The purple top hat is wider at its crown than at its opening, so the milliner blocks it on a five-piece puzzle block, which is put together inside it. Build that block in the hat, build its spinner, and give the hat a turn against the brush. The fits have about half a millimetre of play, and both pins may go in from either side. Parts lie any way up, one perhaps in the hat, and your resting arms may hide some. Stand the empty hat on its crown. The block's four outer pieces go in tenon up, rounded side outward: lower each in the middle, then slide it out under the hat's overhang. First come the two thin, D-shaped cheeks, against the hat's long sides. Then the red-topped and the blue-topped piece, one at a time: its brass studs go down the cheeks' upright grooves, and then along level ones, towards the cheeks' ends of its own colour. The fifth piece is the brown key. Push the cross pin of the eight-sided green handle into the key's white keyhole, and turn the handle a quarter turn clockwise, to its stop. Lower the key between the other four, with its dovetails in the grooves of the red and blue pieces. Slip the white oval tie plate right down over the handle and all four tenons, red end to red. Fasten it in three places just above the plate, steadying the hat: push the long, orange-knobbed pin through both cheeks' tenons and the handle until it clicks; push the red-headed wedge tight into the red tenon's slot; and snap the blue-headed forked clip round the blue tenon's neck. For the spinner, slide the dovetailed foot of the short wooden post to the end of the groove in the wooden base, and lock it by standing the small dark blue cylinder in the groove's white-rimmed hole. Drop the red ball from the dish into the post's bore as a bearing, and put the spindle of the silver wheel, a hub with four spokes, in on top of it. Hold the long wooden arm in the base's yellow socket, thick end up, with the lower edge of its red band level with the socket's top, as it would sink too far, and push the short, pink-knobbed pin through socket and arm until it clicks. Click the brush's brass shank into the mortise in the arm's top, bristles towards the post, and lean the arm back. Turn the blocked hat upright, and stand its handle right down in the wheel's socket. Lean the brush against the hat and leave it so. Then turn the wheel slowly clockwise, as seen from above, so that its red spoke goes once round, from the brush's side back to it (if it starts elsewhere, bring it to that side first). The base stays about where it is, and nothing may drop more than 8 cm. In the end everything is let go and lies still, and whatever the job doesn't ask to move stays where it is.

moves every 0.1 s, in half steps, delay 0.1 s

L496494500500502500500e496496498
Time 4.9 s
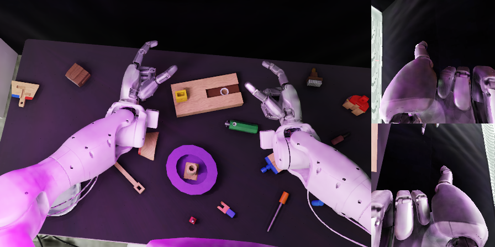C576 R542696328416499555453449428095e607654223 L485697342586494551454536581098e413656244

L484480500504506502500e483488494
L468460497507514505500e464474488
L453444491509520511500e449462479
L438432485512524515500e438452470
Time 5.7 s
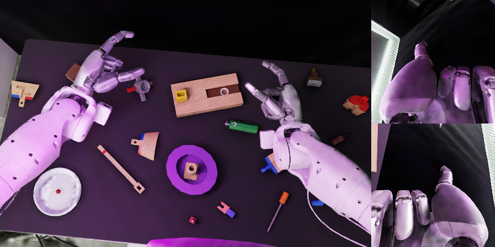C576 R542696328416499555453449428095e607654223 L463675331597513520478520596098e392639229

L390462415497524547500e440438406
L383478406493520551500e451446397
L377490401490516553500e462454391
L374500399488508554500e474462390
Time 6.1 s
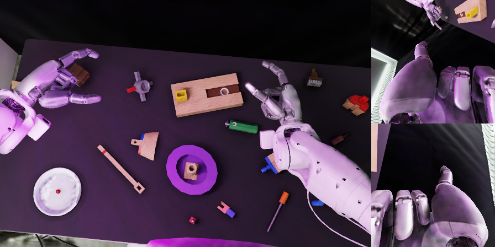C576 R542696328416499555453449428095e607654223 L442670313590544503487518598098e382628212

L379506401486502552500e484472393
L385510404483500548500e493480402
L396508413484496542500e501488413
L414508427488494534500e504494427
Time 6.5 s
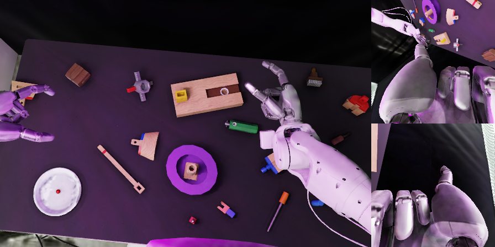C576 R542696328416499555453449428095e607654223 L417672292567574494482524595098e379623191

L438506444491494525500e506496447
L464502468496496515500e505498469
L487500489e501500490
hold
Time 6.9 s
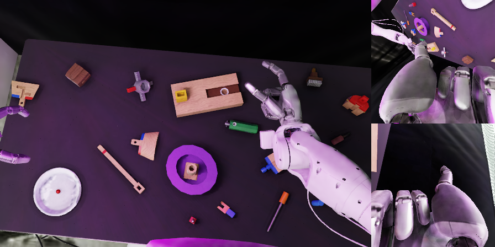C576 R542696328416499555453449428095e607654223 L406673282555583491475526593098e379622181

hold
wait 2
R506494499502498500500e504496498
R520482496504494496500e517488488
R541464488507488491500e531476474
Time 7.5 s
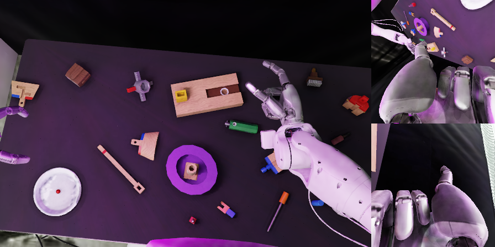C576 R543695328416499554454450427095e608653222 L406673282555583491475526593098e379622180

R560448477509482489500e546464461
R575440466510478483500e552454446
R587436452509476475500e557448431
R598440435507474469500e555444418
